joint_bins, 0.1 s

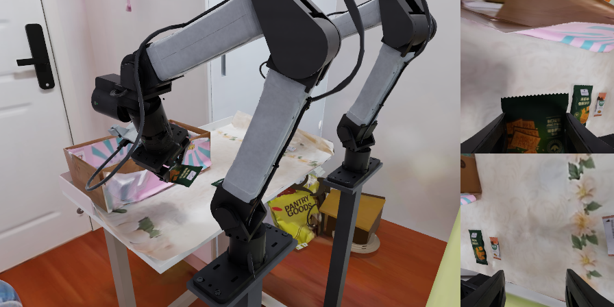R joints -15 69 50 -63 -32 -3, 220 -196 124, 23 48 -84, -11 -85 -52, 51. L joints 16 69 45 -56 28 3, 226 212 101, 28 -42 -86, 12 -88 46, 47. Camera -276 573 401, 62 -68 -40, -74 -67 -1

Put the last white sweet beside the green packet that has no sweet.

132 126 121 139 144 124 129 122 124 118 140 114 128 110
